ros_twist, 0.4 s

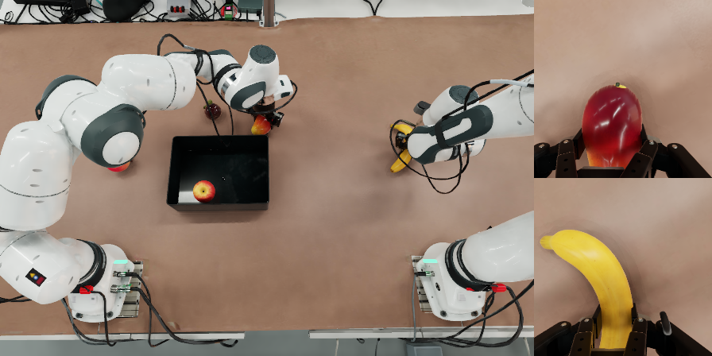R 376 -468 19, 0 -1 -100, -47 -88 1, 37. L 500 30 24, 0 0 -100, -47 -88 0, 64. Camera -81 14 1040, 34 1 -94, -1 -100 -1

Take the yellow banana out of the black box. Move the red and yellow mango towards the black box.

right_twist: {linear: {x: 0.001, y: 0.000, z: 0.000}, angular: {x: 0.00, y: 0.00, z: -0.01}}
right_gripper: {position: 0.086}
left_twist: {linear: {x: 0.000, y: 0.001, z: -0.001}, angular: {x: 0.00, y: 0.00, z: 0.00}}
left_gripper: {position: 0.090}
